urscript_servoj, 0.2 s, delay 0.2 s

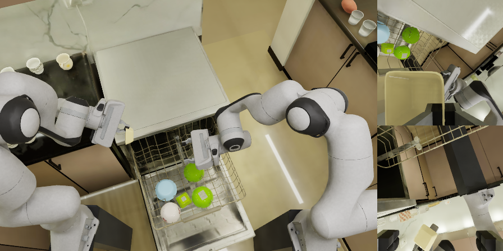R joints 15 51 30 -120 110 124 66, 304 37 35, -18 97 -15, -95 -13 28, 78. L joints 8 11 -13 -149 -78 116 61, 365 287 137, -10 -90 -43, 75 -35 56, 2. Camera -155 1 1207, 45 2 -89, 3 -100 -1
servoj([0.2575, 0.8841, 0.5165, -2.0927, 1.9177, 2.1625, 1.1472]) # right
rq_move(0) # right
servoj([0.1351, 0.1862, -0.2254, -2.6044, -1.3699, 2.0178, 1.0567]) # left
rq_move(249) # left

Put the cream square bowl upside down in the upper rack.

servoj([0.1258, 0.8328, 0.6140, -2.1348, 1.9289, 1.9505, 1.3016]) # right
servoj([-0.0107, 0.2322, -0.4144, -2.6999, -2.0825, 1.8812, 1.7127]) # left
rq_move(255) # left
